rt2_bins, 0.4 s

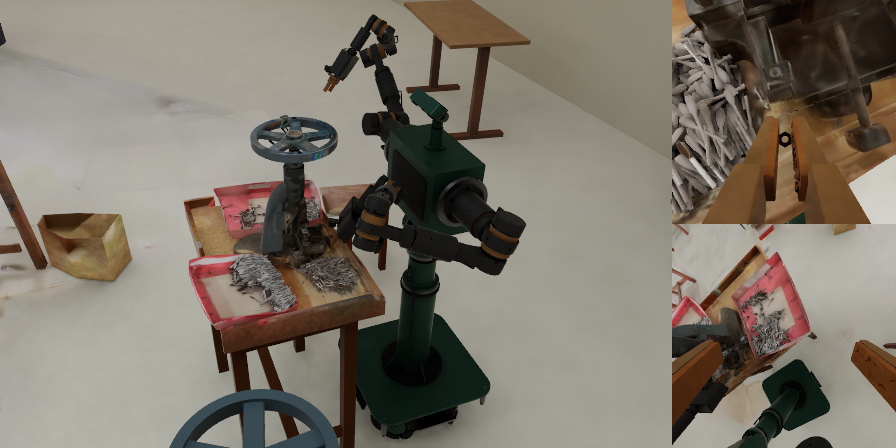R 183 -491 426, 58 -1 -81, -51 -78 -36, 72. L 320 -61 62, 49 -22 -84, -41 -91 0, 6. Camera 872 1473 1243, -28 -78 -56, -94 34 0

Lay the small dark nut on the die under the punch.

0 128 128 128 128 128 128 0 139 115 142 114 99 98 251
